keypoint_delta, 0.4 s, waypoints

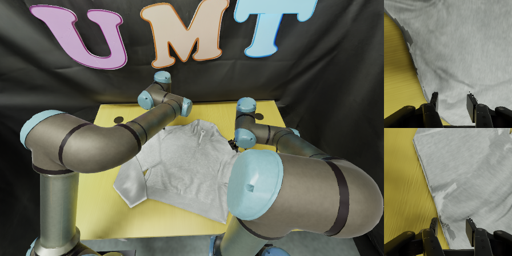R 259 817 493, 13 99 -5, -94 11 -33, 44. L -153 818 649, -8 99 -10, -20 -12 -97, 44. Camera 901, 1 79 61, 100 -1 0

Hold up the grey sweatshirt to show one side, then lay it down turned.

R525516540459510527484496497 L501514544536510524498495527
